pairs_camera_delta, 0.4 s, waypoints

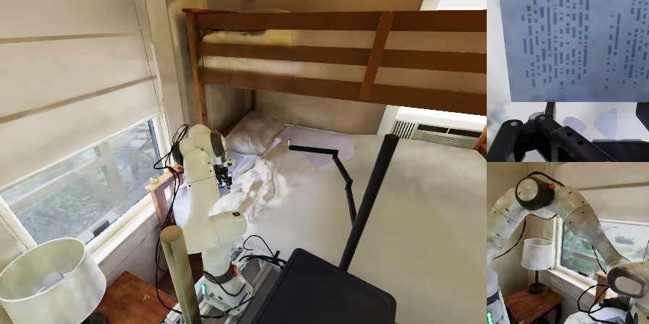R -124 170 1490, 9 90 44, -67 -27 69, 82. Camera 1276, 0 -85 -53

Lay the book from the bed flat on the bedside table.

position x=-39 y=+32 z=-48 rotation rx=+4.3 ry=+5.0 rz=+6.7 grip=-1
